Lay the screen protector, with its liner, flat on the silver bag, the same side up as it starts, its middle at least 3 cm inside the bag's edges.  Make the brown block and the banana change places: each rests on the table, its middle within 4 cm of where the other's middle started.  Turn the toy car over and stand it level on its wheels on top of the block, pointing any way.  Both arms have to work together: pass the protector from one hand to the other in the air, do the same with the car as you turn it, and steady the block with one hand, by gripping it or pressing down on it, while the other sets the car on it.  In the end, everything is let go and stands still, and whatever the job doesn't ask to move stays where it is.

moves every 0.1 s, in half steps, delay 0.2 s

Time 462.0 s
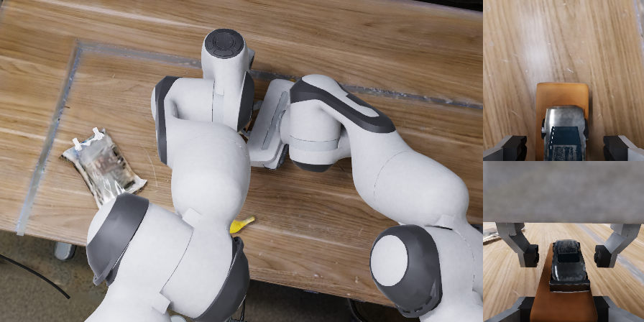C572 R496812374415542531534501594039e567712279 L488809378499600498534502594059e473695279

R500500498500500500539 L491418495
R508492497500500502518 L480408491
R513486496 L471406486
R521480492 L463404484
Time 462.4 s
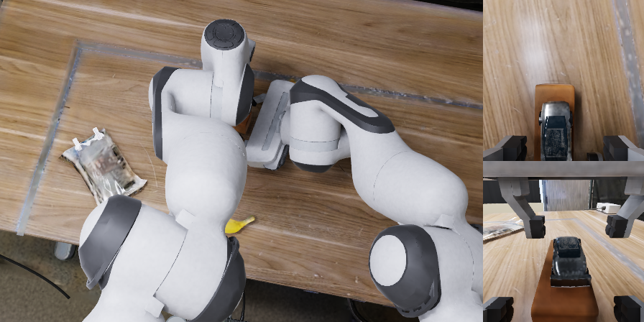C572 R496813374415543530534501594080e567712279 L488800380500600500535500594059e471691277

R521480492 L468424479
R536468484 L462428476
R547458476 L453428475
R554448469 L447428476
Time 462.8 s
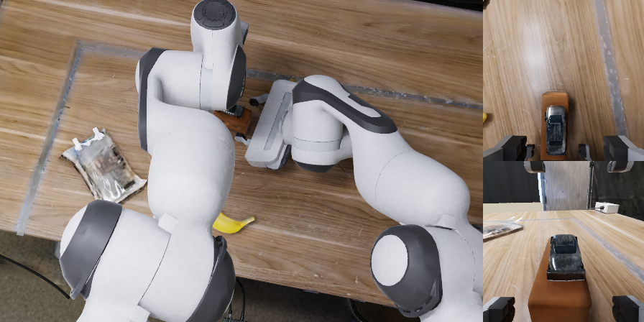C572 R498813374415543531535501594077e568712278 L484787382499600501535500594059e468685275

R561436462 L453440475
R560432456 L465456473
R555432452 L477472471
R545438452 L485488472
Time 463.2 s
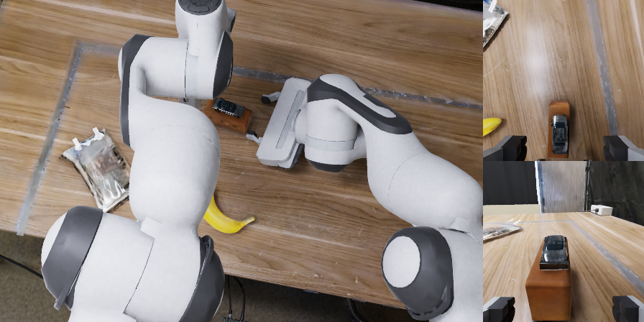C572 R506809374415541533536500593077e571708276 L478778383499600501533500594059e465681273

R535446454498494498500 L490494473
R527454457498494498500 L491498473
R522460460496496499500 L492496475
R520464462496496501500 L492496475
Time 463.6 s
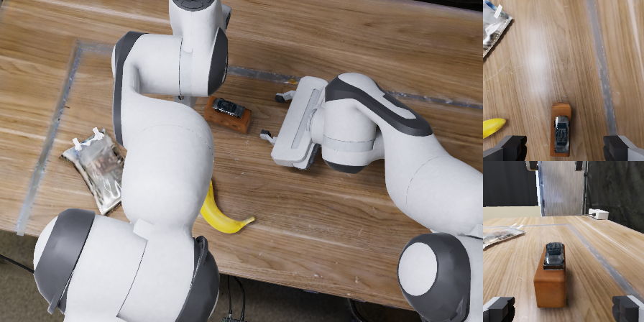C572 R512803372415541533536499593077e574703273 L477777383499600501533500594059e464680273

R518466463496496501500 L492496475
R518466465496496501500 L494496477
R518466465496496501500 L497494482
R517466467496496501500 L500494488
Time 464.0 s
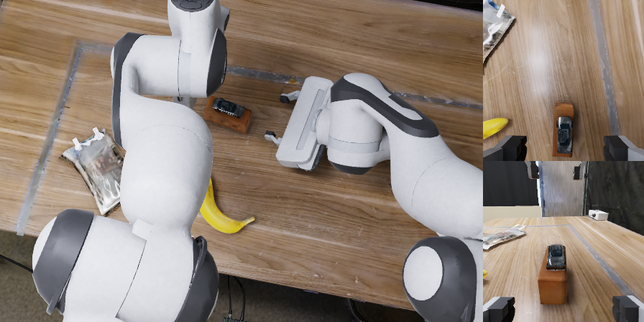C572 R514801371415542533536499593077e575700272 L476777381499600499533501594059e464679272

R513470467496496501500 L503496493
R509472468496496501500
R507476468496496501500
R505478469496496501500 L501504504
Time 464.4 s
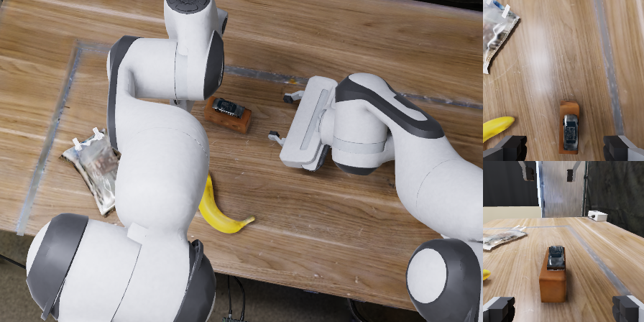C572 R516800371415541533536499593077e576699271 L476776379500600498534502594059e463678271

R505478471496496501500 L499504504
R505478471496496501500 L499502506
R506480475 L499504506
R503484479 L499504504
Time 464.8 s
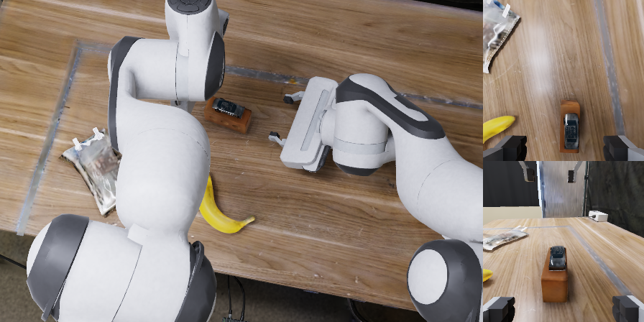C572 R516799369415541532535499594077e576697270 L476776379500600498534502594059e463678271

R500492486 L501504504
R497500492 L501504504
R496504501 L501504504
R497506505 L501504504
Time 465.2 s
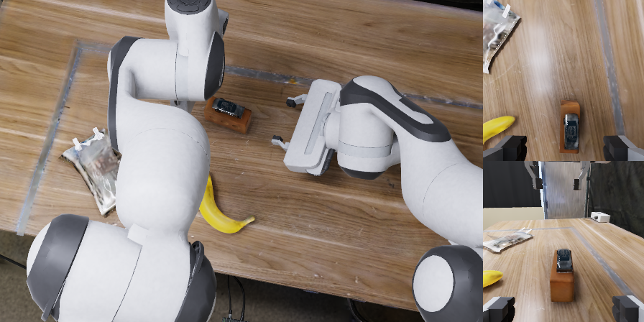C572 R516796366415542531534500594077e577694268 L476776379500600498534502594059e463678271

R499506506 L501504504
R499504508 L501504504
R499504508 L501504504
R499504508 L501504504
R499504508 L501502504
R499504508 L501502506
R499504508 L501500506
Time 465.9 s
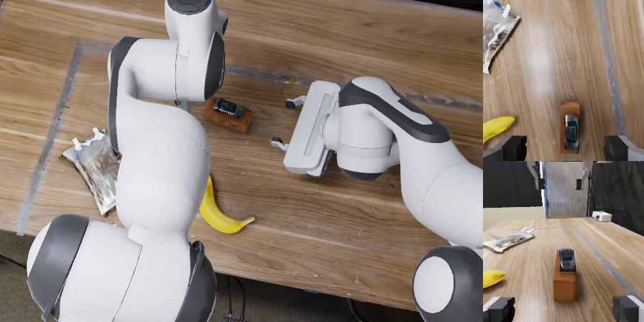C572 R516797366415542530534501594077e577694268 L476776379499600498534502594059e463678271

R499506508 L501500506
R499506506 L501498504
R497506505 L501498504
R496504503 L501498504
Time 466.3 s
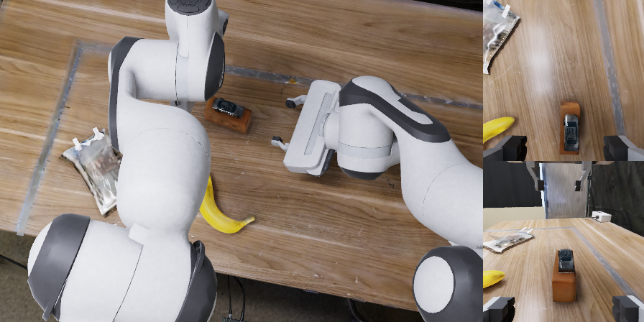C572 R517797366415542531534501594077e577694268 L476777379499600498534502594059e463678271

R496502503
hold
hold
hold
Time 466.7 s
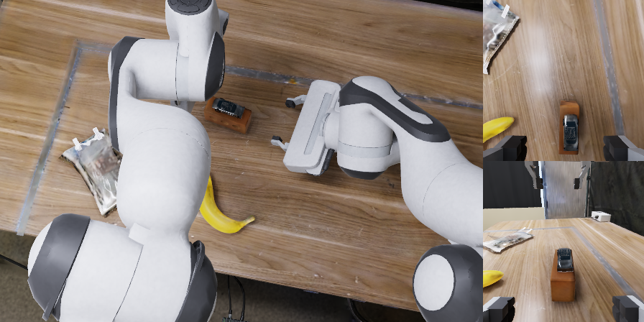C572 R516797367414542531534501594077e577695268 L476776379499600499534501594059e463678271

hold
hold
hold
hold
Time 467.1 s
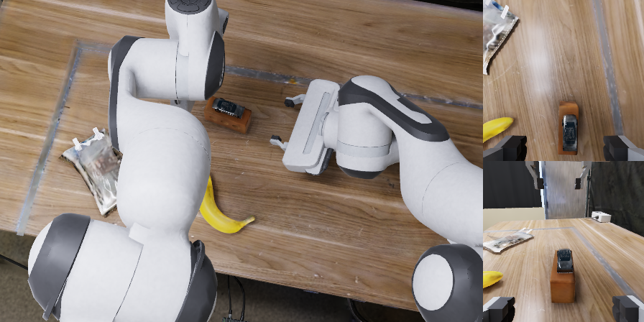C572 R516797367414542531534501594077e577695269 L476776380499600499534501594059e463678271

hold
hold
hold
hold
